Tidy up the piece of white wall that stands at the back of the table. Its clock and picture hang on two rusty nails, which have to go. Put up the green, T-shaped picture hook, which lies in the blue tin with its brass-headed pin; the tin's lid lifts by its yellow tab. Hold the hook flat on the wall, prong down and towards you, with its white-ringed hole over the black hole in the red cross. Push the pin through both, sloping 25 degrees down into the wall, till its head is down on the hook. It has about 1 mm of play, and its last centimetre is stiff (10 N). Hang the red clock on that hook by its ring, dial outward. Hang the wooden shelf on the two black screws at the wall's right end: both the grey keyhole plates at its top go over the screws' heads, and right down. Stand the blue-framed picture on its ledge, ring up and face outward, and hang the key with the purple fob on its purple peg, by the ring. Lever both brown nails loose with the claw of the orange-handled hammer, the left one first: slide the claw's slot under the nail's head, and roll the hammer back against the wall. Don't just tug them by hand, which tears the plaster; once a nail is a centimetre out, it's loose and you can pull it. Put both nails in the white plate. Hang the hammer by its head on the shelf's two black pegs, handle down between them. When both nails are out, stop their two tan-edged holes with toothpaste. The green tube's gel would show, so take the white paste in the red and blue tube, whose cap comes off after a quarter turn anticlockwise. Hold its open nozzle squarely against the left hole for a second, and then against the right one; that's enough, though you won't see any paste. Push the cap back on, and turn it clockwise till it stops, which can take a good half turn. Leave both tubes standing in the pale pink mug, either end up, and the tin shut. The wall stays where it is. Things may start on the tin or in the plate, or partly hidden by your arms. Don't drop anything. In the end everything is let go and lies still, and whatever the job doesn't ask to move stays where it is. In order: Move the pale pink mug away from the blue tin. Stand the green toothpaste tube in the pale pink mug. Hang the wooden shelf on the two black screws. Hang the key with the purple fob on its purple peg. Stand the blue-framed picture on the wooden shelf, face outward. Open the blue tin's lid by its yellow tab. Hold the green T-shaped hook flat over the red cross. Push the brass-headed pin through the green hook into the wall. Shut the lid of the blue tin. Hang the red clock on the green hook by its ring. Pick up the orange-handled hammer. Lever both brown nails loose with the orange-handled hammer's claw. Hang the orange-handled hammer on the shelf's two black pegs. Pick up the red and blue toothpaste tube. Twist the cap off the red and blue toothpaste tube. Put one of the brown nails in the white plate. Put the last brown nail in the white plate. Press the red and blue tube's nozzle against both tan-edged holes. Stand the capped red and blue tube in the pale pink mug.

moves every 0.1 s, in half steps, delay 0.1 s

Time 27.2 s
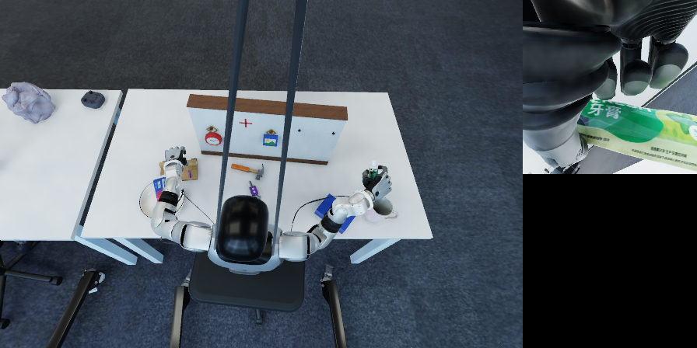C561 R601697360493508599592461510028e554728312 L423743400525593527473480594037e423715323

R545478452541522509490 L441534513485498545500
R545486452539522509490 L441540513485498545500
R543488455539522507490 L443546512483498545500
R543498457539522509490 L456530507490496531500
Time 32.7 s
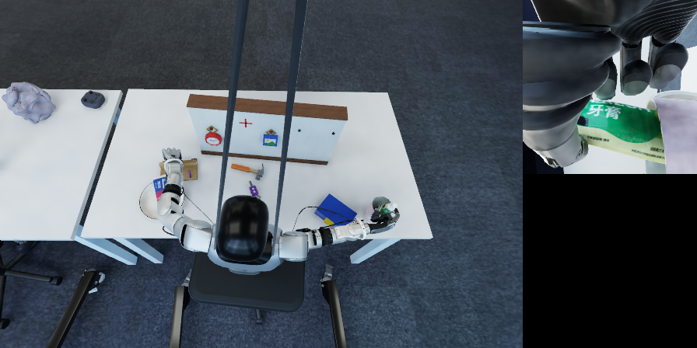C561 R621728341532450580591492458028e542735311 L412752402494599515479484596037e427714330

R503516492
R502518494
R502516494
R504510494
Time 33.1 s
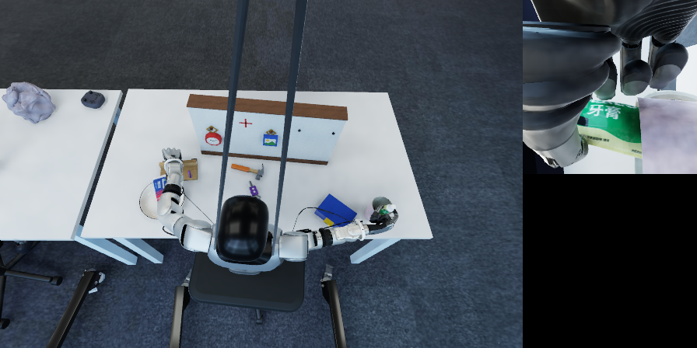C561 R621730341532450580590491458028e543735311 L412752402494599515479484596037e427714330

R503508492
R501506492
R501506492
R502506494
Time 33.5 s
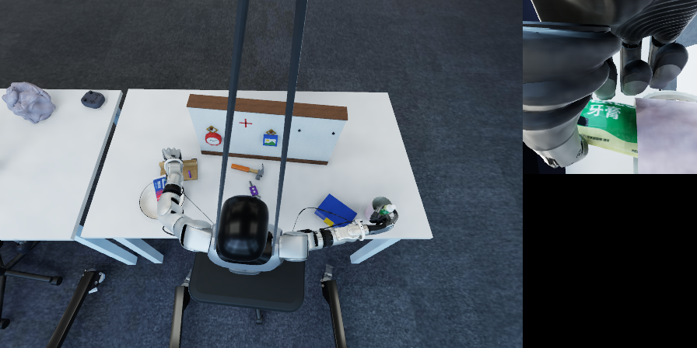C561 R621731340532450580590491458028e543735310 L412752402494599515479484596037e427714331

R502506494
R502506494
R502506494
R502506494
R502506494
R502506494
R502504496
R502504496
R500504496
R500504498
R500504498
R500504498
R500504498
R502504498
R500504498
R500504498
R500504498
R500504498
R500504498
R500504498
R500504498500500500525 L498516502
R500504498500500500525 L496532506500502502500
R500504498500500500520 L494544506
R500498502500498498505 L494544502
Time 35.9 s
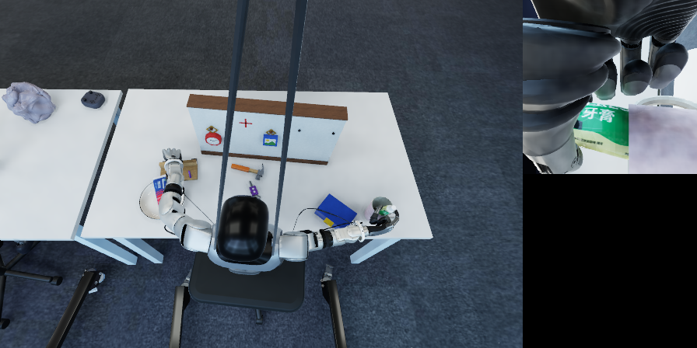C561 R621732339533450580590491457045e543735309 L412755403494598516479483596037e429714332

R499504486 L496530498
R498510474 L498518496
R498508468 L502508498
R497506482 L504506500
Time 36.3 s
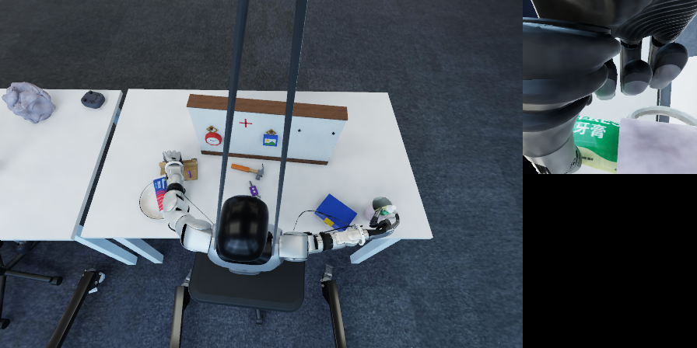C561 R621734335533451581590490457046e543735308 L410758403493599516479483596037e431715334

R497506486 L506504500
R497506486 L506504500
R497506484 L506504500
R497504486 L504506498
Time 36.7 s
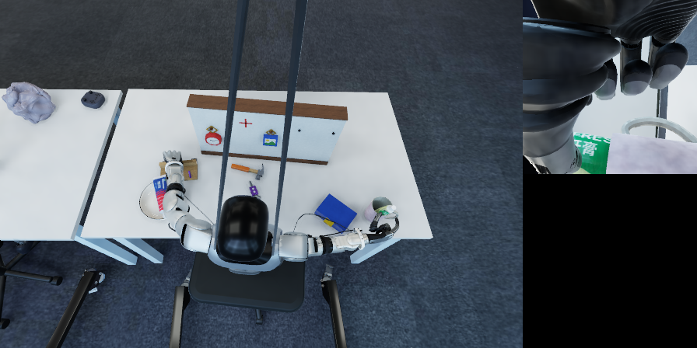C561 R621735332533451581590490457046e543736306 L411758403494598516479483596037e431715334

R497504486 L504506498
R499506486 L504506498
R499506486 L504506498
R499502492 L504506498
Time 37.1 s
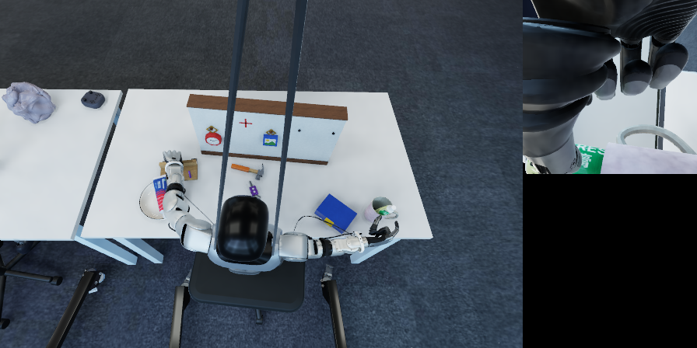C561 R620737330533451581590491458046e542736304 L411758403494599516479483596037e431715334

R500494496 L502504498
R500494500 L502504498
R500494498
R500494498
R500494500
R500496500
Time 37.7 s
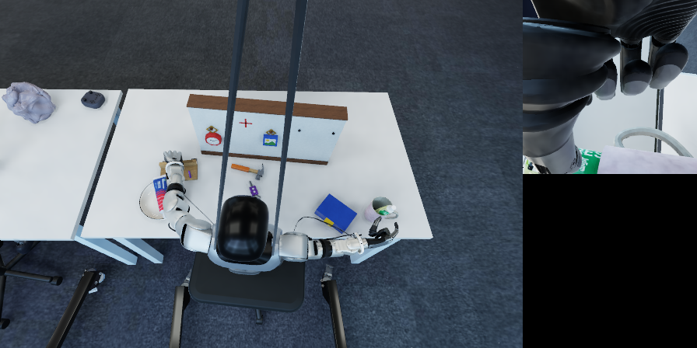C561 R620737329533451581590491458046e542737304 L411759403493599516480483597037e431715334

hold
hold
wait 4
L500502500500500500464
L500500500500500500464
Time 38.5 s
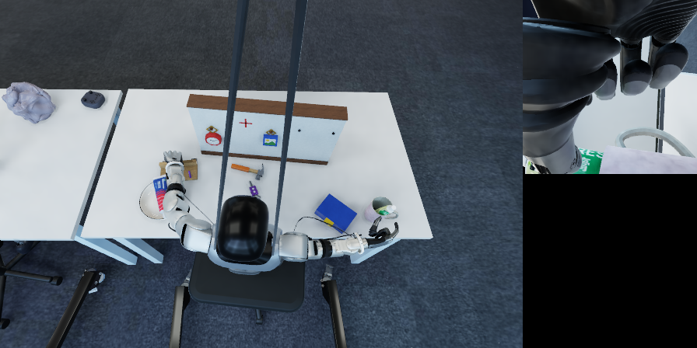C561 R620736329532450580590490458046e542737304 L411759403493599515480484597011e431715334

L498498502502500500491
L500496502502500500492
L498496502502500500492
L498496502502500500492
hold
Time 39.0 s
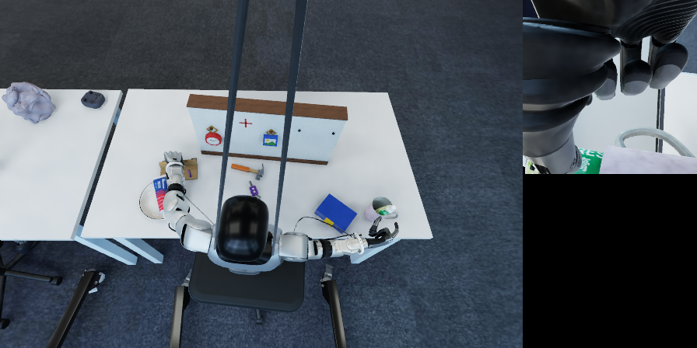C561 R620737329532450580590491458046e542736304 L411759403493599515480484597010e431715334

hold
hold
L498496502
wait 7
R497482486489492493488 L516492505
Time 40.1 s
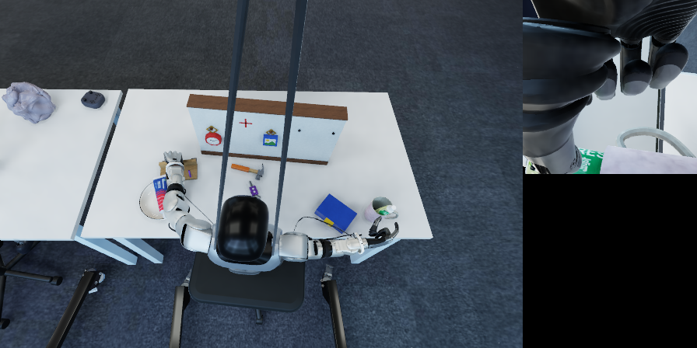C561 R620736329532450580590490458046e542737303 L411759403493599515480484597010e431715334

R492464475479482486488 L533486510
R486454471472476480494 L555480512
R478452478470472480500 L567482509
R473460486470472480500 L578484502
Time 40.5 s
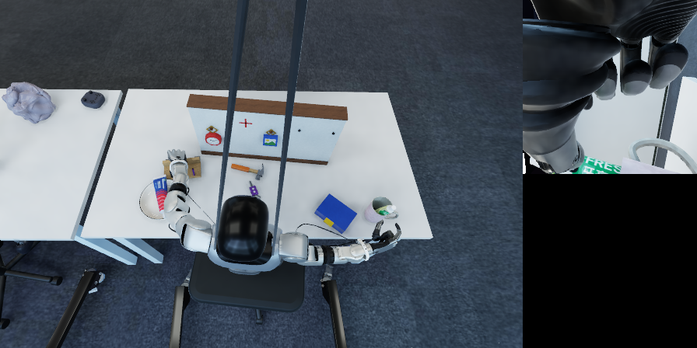C561 R618731325517460590593477472038e543737297 L419757404494599515479484597010e432716333

R471464486472474480500 L584482498
R479476492481482485500 L560486497
R477478494483482485500 L559486487
R475478494479480484500 L563488479
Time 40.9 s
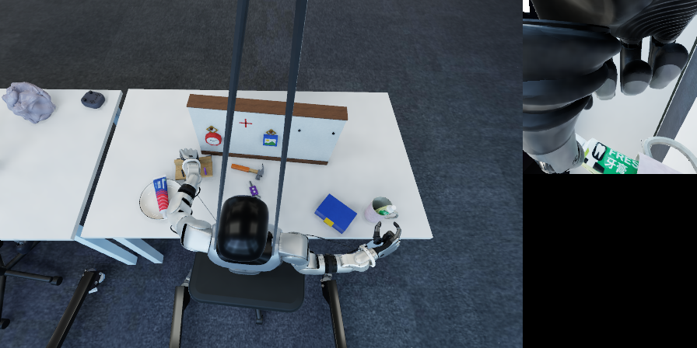C561 R614726324502472596593466488038e543737291 L430755403494599515479484597010e434719333

R477478492481484485500 L563488481
R475480494481484485500 L564486475502504502492
R471482494481482485500 L564486465
R473484494481482485500 L564488465
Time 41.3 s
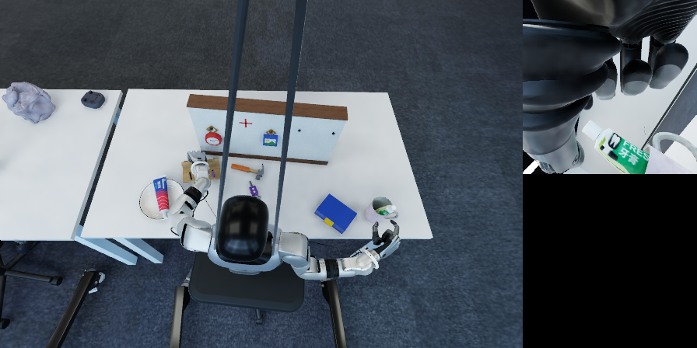C561 R610723324488484598591458504038e544736287 L440754398493599513480486597010e435721331

R469482494479482484500 L556488470
R462482497475478482500 L544492471
R454484500470474478500 L546494466
R452484504470474478500 L546496466
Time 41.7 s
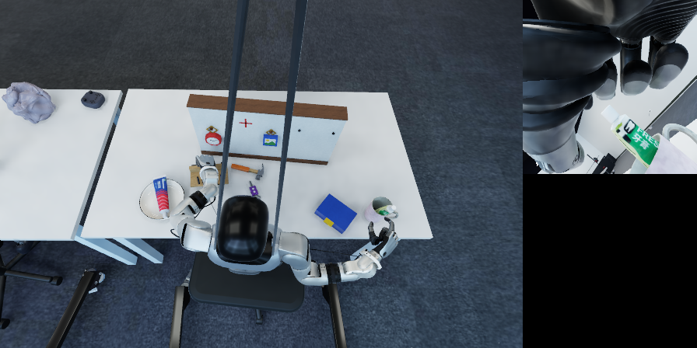C561 R604721324474500597584451523038e544735282 L448753393493599513481485597010e436723330

R448488508470474478500 L545496464
R446490508470474478500 L543498465
R443494510470474476500 L543500463
R443496514468474476500 L543500463
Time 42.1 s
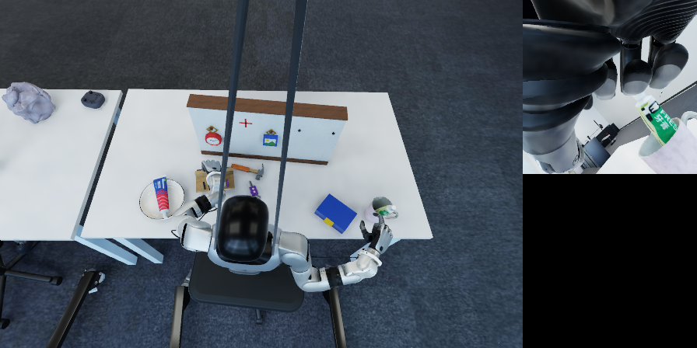C561 R594719326459520589572447545038e544733278 L455753387493599513481485597010e438725329

R439500517468474476500 L540504467
R439506519468474478500 L538506471
R436508523468476478500 L536508471
R436512525468476478500 L532508473
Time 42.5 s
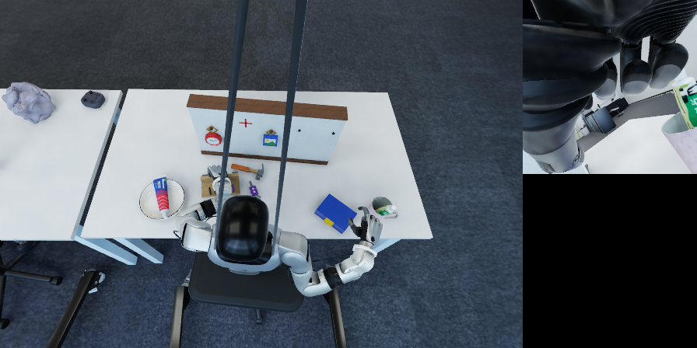C561 R583720331449541575555449566038e544732275 L461754382493599514481485597010e440727328

R432514527468476478500 L524510478
R432520529466476480500 L519512485
R455514517477486486500 L511508491
R457516519479488486500 L512510493
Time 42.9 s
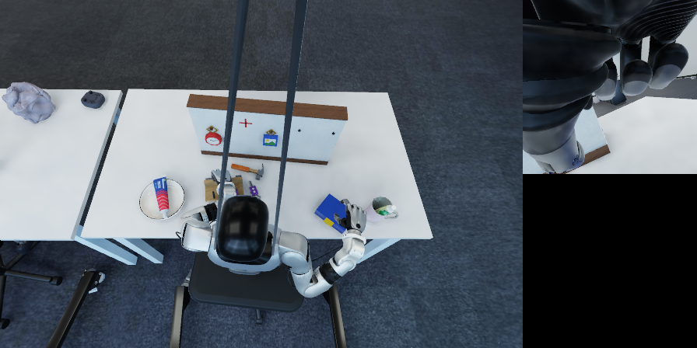C561 R572721336445558560539455580038e544732275 L464756379492599514481485597010e442729327

R452518524477486486500 L514510493
R457518521479488488500 L514510493e506502500
R454518526479488488500 L510508495e504500502
R448522530477486486500 L508508495
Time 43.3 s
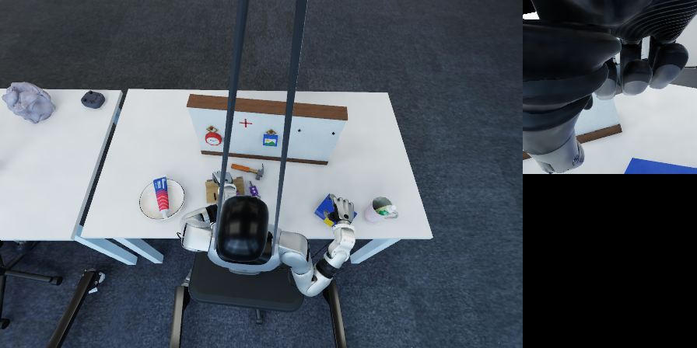C561 R563725341444570545527463589038e545732277 L465757378492599515481484597010e444729327

R452520528479488488500 L508512495
R452524528479488488500 L510510495
R448528532479488488500 L510514495
R448526532479488486500 L510512495
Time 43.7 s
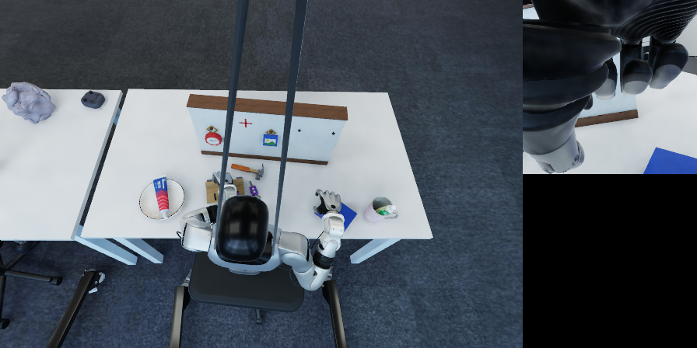C561 R553728347447579530513473595038e547733283 L465759378492598515481483597010e444729327

R446528534479488486500 L508510495
R445530536477486486500 L508508493
R445530536479486488500 L506506494
R445534536477488488500e481510562 L506506494
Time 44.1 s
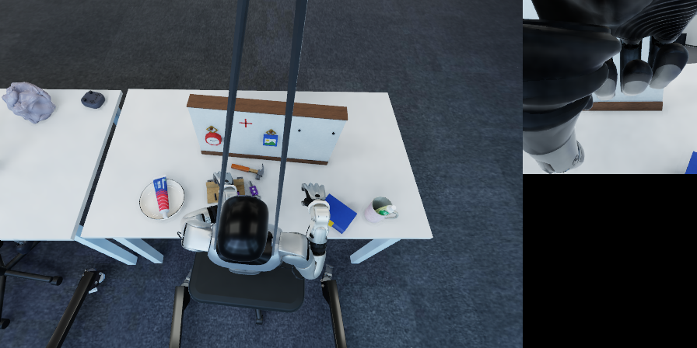C561 R542732354452587515500483599038e547735293 L465759379492598516481483597010e444730327

R443538538477488490500e475510562 L505506492
R439538543477488488500 L506506494
R439540543475486488500 L506506494
R439540543477486488500 L506506494
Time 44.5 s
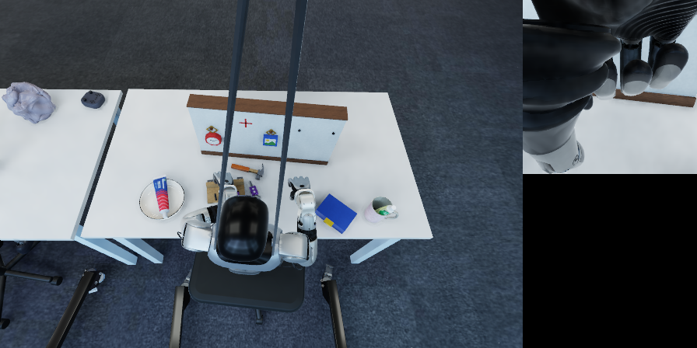C561 R531737362458591500489495599038e543736303 L465759379492598516481483597010e444730327

R443538540479488488500 L506506494
R460530529485494491500 L506506494
R468524525487496493500 L506506494
R472520524490496497500 L506506494
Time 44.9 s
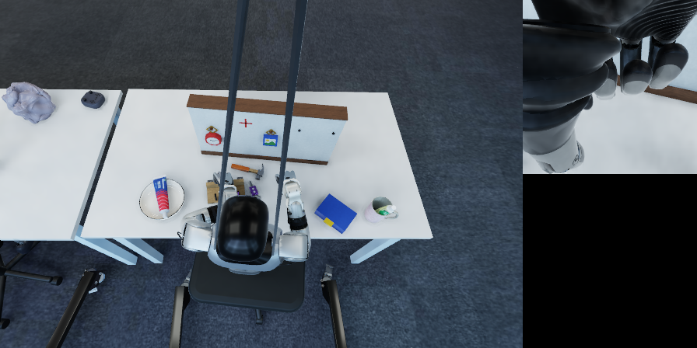C561 R523742367465593488483506598038e539735312 L465759378493598516480483596010e444730327

R470516524492496497500 L504504496
R476514522494498498500 L502504496
R479510518496498498500e495492518 L502504496
R483506517e499492516 L504504496
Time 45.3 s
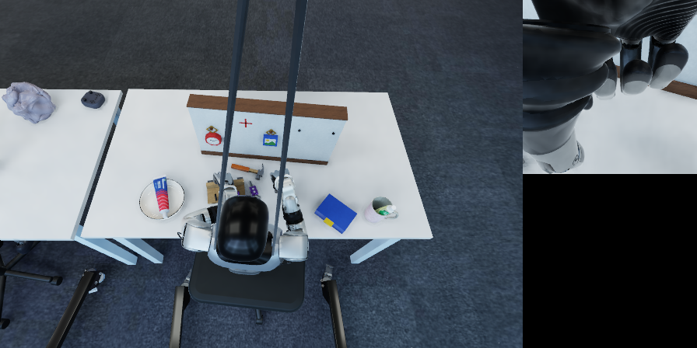C561 R519745370468593482479512597038e537734315 L465759378493598516480483597010e444730327

R483504515498498500500 L504504496
R481504513 L504504496
R483502513498498502500 L502504496
R483502513498500500500 L502504496
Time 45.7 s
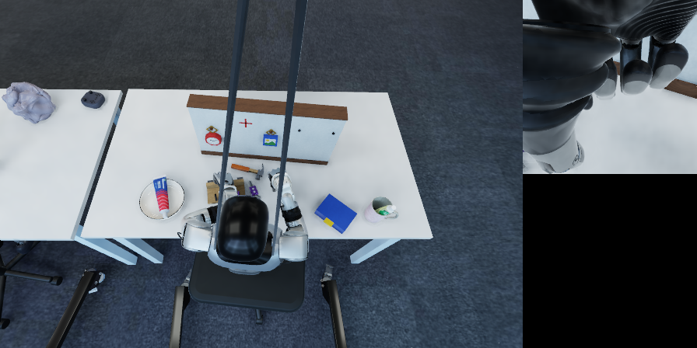C561 R517747372470593479478514596038e537733317 L465759378493598516480483597010e444730327

R489498513 L502504496
R493498509 L502502496
R496496506 L502502496
R496494506 L502504496
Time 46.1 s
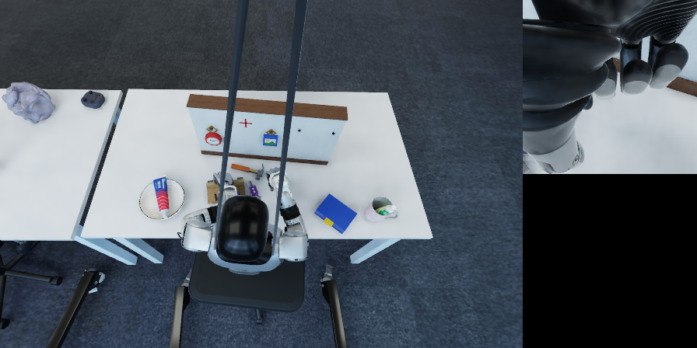C561 R516748373471593478477516596038e536733318 L465759378493598516480483597010e444730327

R496494506 L502502498
R498494506 L502502498
R500494506 L502502498
R500496504 L502502498
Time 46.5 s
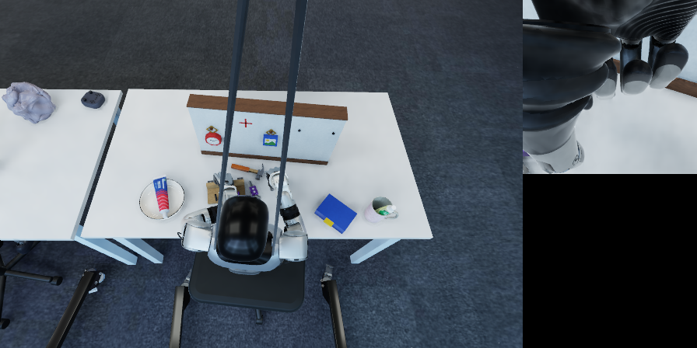C561 R516747373470593478478515596038e536733319 L465759378493598516481483597010e444730327

R500496502 L502502498
R500496502
R500496502
R500496502
R500496502
R500496502
R498496502
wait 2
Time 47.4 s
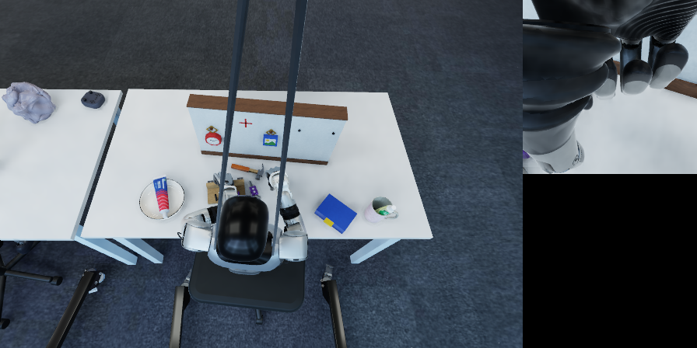C561 R516747373470593479478515596038e536733319 L465759378493598516481483597010e444730327

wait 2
L502502498500502500528
L502502498500502500528
L502502498500502498520
L500502498498498498505
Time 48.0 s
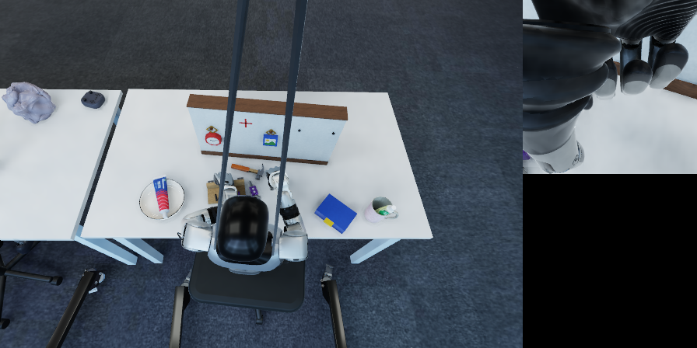C561 R515747373470593479478515597038e536733319 L466759378492598518482481597031e444730326

hold
hold
L498502498
hold
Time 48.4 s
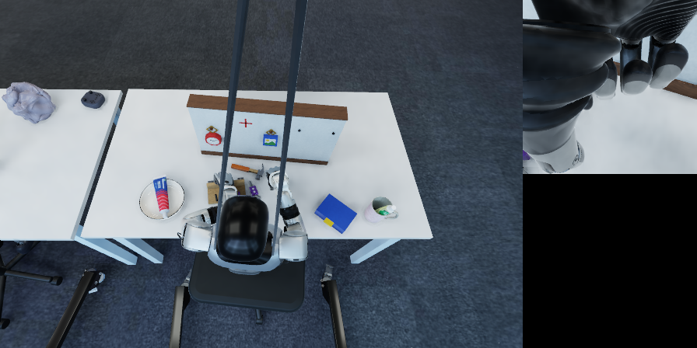C561 R515747373470593479478515597038e536733319 L466759378493598517482482597032e444730326

hold
L494476500500500500500
L492450505
L481432517514506499500
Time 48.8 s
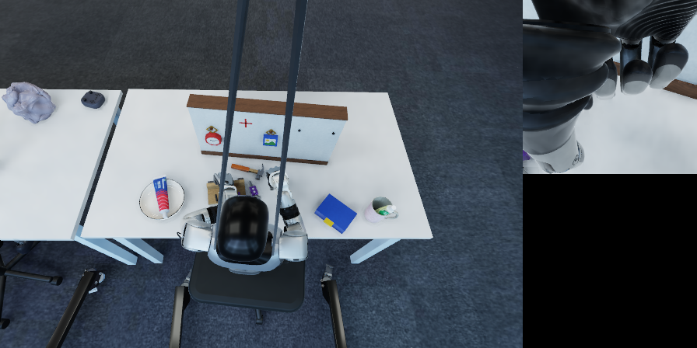C561 R515747373470593479478515597038e536733319 L465758377492599513482486597032e442729327

L470426532526512498500
L455434540534516495500
L451442542536518493500
L451446540540520493500
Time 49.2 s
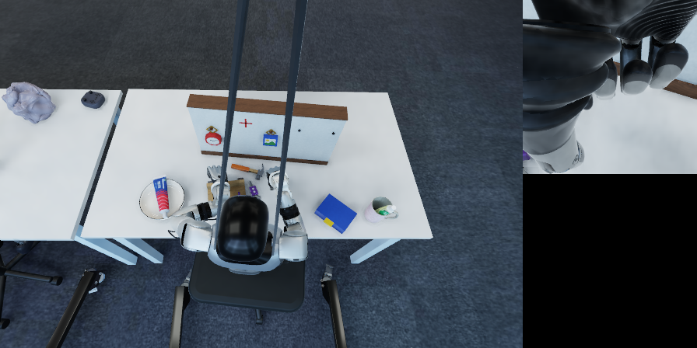C561 R515747373470593479478515597038e536733319 L458747382494595530491470595032e434724326

L453446538542520493500
L457442535542522495500
L459438535544522495500
L460436531544522495500
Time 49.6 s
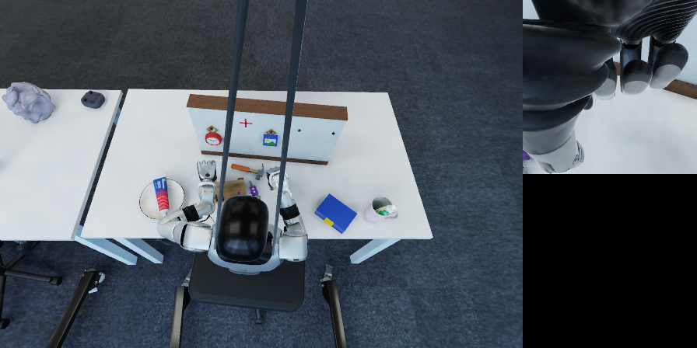C561 R515747373470593479478515597038e536733319 L451742387500588547501453588032e426721320

L462436527546520495500
L465434521546520495500
L465434517546520497500
L467434511546520497500
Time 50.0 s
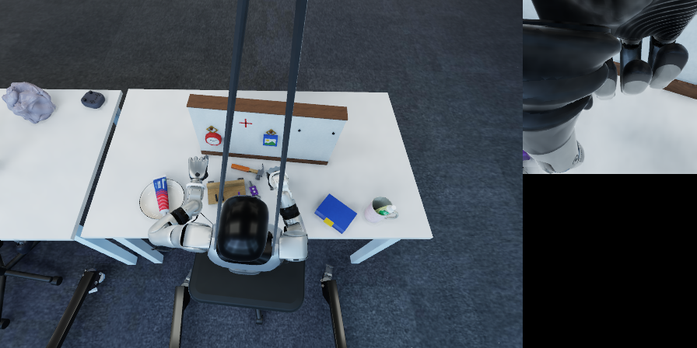C561 R515747373470593479478515597038e536733319 L445733390511573567511432572032e421718313

L468434506546520497500
L472434500544518497500
L476436496544518497500
L479436492544518497500
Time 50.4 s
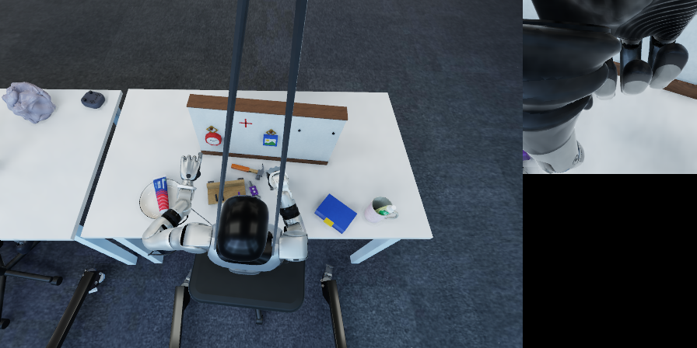C561 R515747373470593479478515597038e536733319 L441725389522555581518417552032e418716309

L481438487546518499500
L485436481546518499500
L488438475544518499500
L494438468544518499500
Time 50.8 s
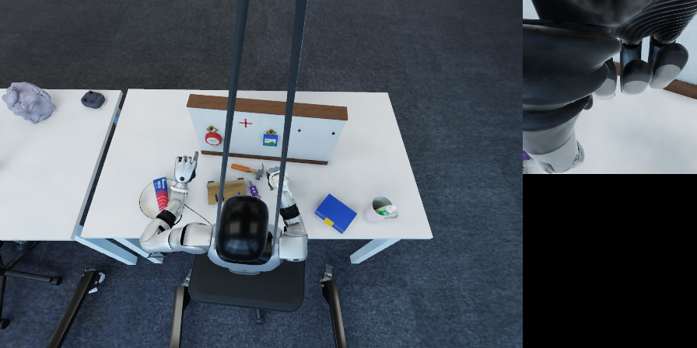C561 R515747373470593479478515597038e536733319 L441717386533534588522407528032e417715307

L497438464544518499500
L496454476530512500500
L493470488518504501500
L492482499508500501500
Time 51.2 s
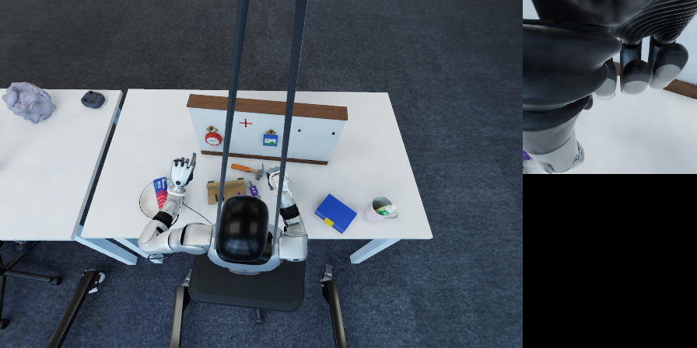C561 R515747373470593479478515597038e536733319 L441712382542519589521403511032e417714306

L490484501506498502500
L490486501506498502500
L490486501506496502500
L490486503506496502500
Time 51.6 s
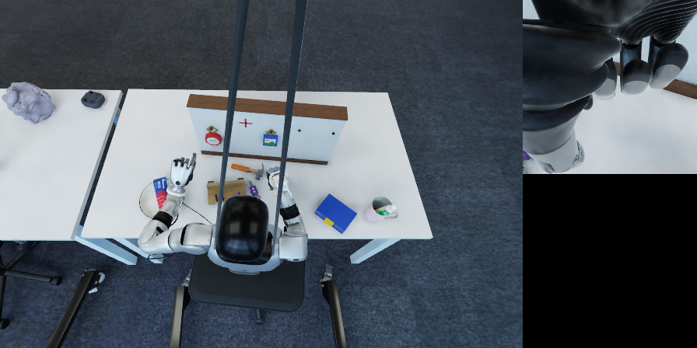C561 R515747373470593479478515597038e536733319 L441711381542519589521403510032e417714306

L490486503506496502500
L490486503506496502500
L490484503506496504500
L492484503506498504500
L492484503506498502500
L492484503506496502500
L492484501506496502500
L492484501506496502500
L492484501506498502500
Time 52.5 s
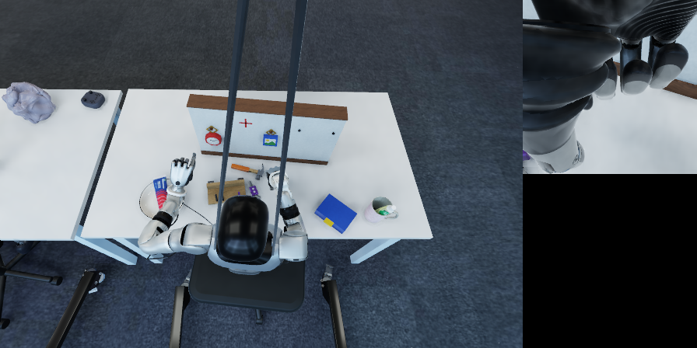C561 R515747373470593479478515597038e536733319 L441712381542519589521403510032e417714306

L492484503506498504500
L492486503506498504500
L490484503506496504500
L492484503506498502500
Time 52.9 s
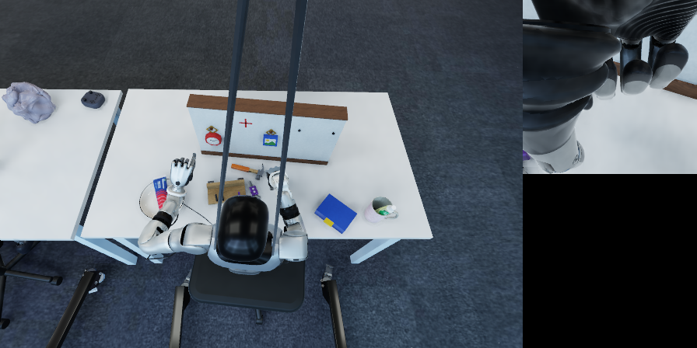C561 R515747373470593479478515597038e536733319 L441712381542519589521403510032e417714306

L492484503506498502500
L492484503506498502500
L492484503506496502500
L492484501506496502500
L492484501506496502500
